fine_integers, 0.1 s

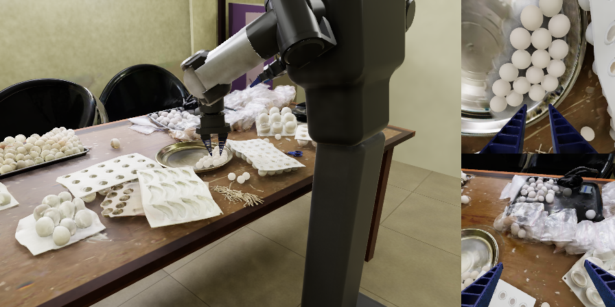R 446 -221 255, 83 11 -54, 14 -99 0, 103. L 391 78 55, -4 -5 -100, -70 -72 7, 30. Camera -464 896 543, 64 -67 -38, -72 -69 0
44633,-22063,25507,-26997,-1851,-14668,10340,39146,7792,5477,28489,-11559,-307,2984

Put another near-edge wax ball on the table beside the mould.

44633,-22063,25507,-26997,-1851,-14668,10340,39061,7985,5272,28517,-11533,-374,2938
